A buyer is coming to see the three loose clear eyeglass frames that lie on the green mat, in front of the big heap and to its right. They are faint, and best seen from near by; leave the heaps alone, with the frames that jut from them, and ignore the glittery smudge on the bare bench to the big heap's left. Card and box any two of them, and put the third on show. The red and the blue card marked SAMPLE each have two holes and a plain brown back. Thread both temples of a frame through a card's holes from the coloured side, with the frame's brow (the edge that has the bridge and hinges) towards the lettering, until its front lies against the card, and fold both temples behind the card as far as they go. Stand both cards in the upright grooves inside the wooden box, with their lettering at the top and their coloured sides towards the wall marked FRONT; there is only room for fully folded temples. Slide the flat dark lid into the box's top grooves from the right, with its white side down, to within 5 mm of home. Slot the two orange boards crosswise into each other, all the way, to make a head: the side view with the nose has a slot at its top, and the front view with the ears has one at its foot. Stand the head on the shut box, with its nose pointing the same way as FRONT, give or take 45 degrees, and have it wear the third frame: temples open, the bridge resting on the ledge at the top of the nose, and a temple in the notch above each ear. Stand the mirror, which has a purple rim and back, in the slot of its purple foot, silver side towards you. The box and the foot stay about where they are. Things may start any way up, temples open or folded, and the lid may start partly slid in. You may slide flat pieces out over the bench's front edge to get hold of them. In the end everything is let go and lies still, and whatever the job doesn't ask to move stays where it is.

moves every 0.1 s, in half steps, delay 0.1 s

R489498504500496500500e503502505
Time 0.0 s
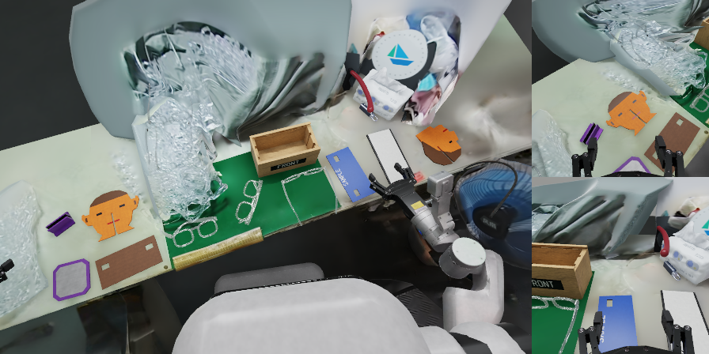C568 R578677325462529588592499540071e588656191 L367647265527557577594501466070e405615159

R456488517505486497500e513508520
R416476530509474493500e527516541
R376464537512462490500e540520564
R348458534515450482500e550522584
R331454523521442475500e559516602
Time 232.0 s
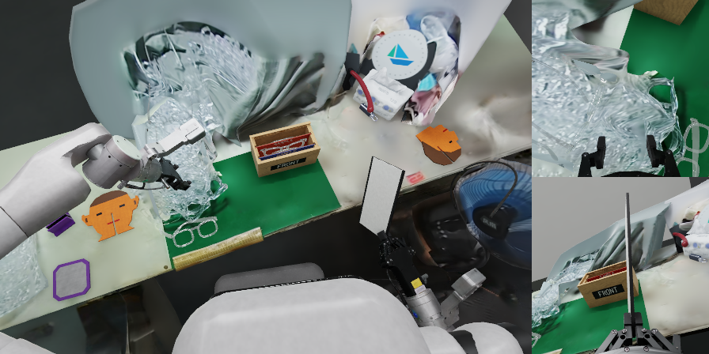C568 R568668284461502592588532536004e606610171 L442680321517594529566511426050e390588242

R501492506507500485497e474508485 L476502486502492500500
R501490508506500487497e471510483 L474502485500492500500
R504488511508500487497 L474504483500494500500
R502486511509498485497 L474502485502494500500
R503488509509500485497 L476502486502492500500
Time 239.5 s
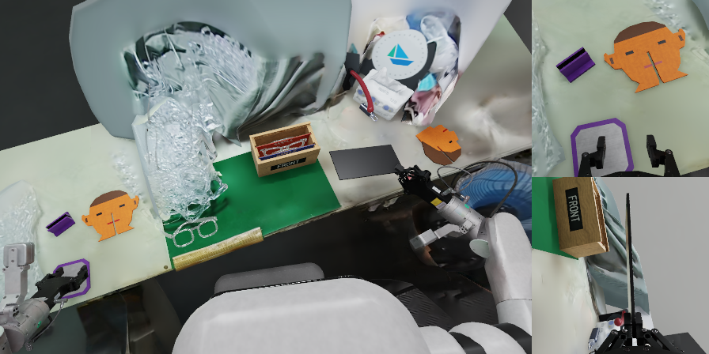C568 R584673327427502568511402515004e619645211 L378692262489580559599505511050e399581170

R505504509505498495497 L492502490502496498500
R507508516508494491497 L485504483503492496500
R509506518510496492497e523486532 L484508475500492498500
R509502518510496492497e531474530 L485506479502494498500
R504510511506494489497 L487508480500494500500
R506508513506496491497 L487508480500494500500
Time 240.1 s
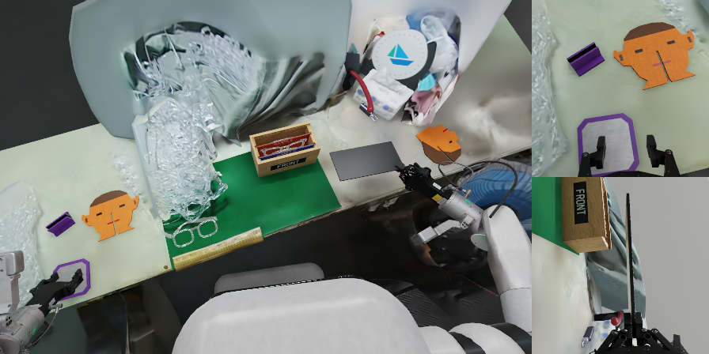C568 R586675329424503565503400508004e622643216 L375692258487578561598503517050e398577173

R504502513505498495497e521480522 L491506484500494498500
R504502511505498495497e524472523 L491504484
R505508507503496492497 L492504488500496498500
R505508507503498494497 L492504488
R505502509505498497497 L494504489500496500500
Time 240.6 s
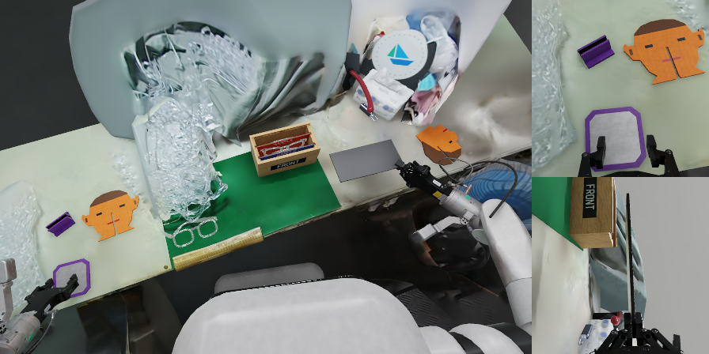C568 R587677332423504564498400504004e626639220 L372693256486578561598502521050e398575175

R503502509505498495497e515482519 L494504489
R505502509503498494497e517476519 L494504489500496500500
R503502507503496494497 L493502491
R503504507 L494504489500496498500
R503502509505498497497 L494504489
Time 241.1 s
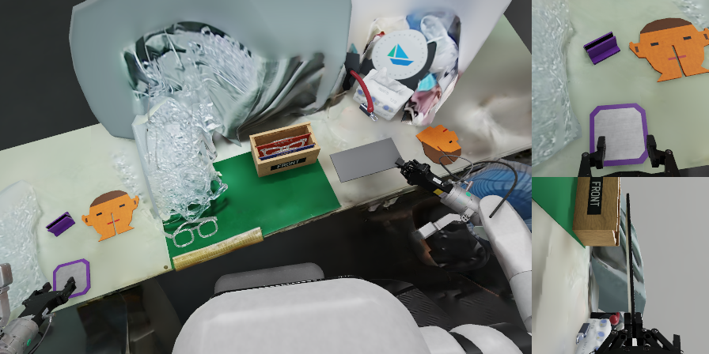C568 R588678333422505562495400501004e627637224 L371693254484578561597501524050e398574176

R505502509505498495497e507490516 L493504491500498498500e495490517
R505500509503500494497e509486516 L493502491500496500500e495488519
R505502509503498494497 L496506489
R503502507503498496497 L497504491500498498500
R503502507503498496497 L497504493
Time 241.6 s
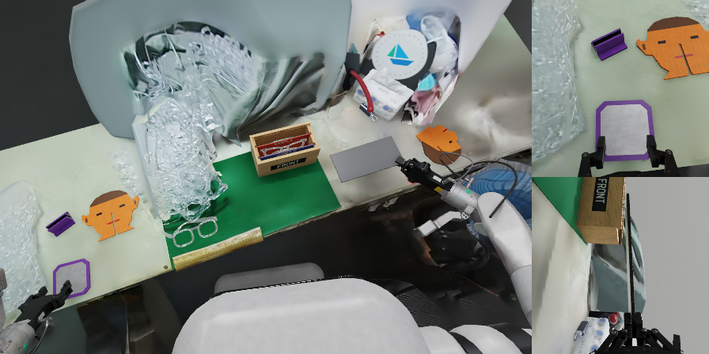C568 R588679335421506561491400498004e628636227 L369693252483577561596500526050e397573179

R501500504 L499504496
Le496496510
Le496496510
L504502501
hold
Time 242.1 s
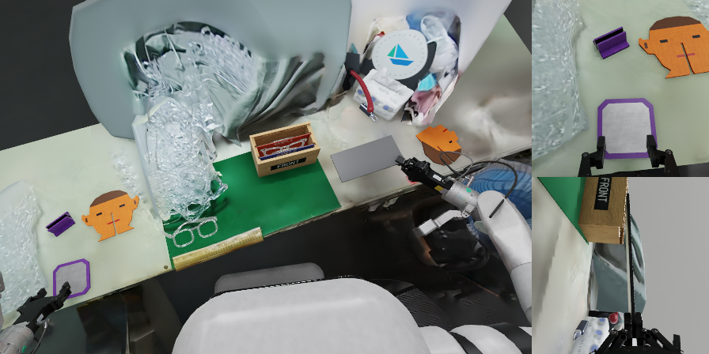C568 R589679335421506561490401497004e628636228 L369694251483577561596500527050e397572179

hold
hold
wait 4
R493500529
R486500558500502500497
R481492572504504501497
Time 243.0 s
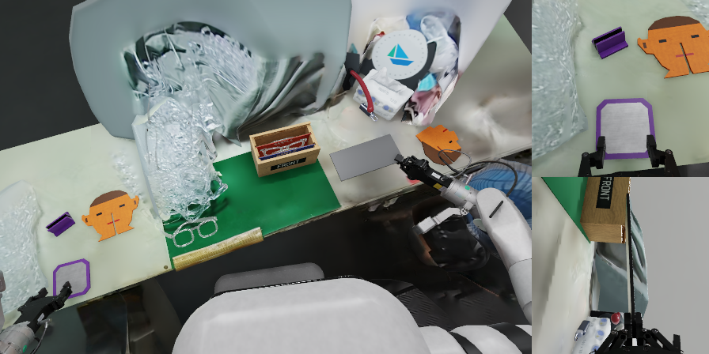C568 R588680340421508561488401498004e627638232 L369694251483577561596500527050e397572180

R479490573
R479492575502502498497e481514560
R479490573e483508560
R477490573504506499497
R471496574504512501497
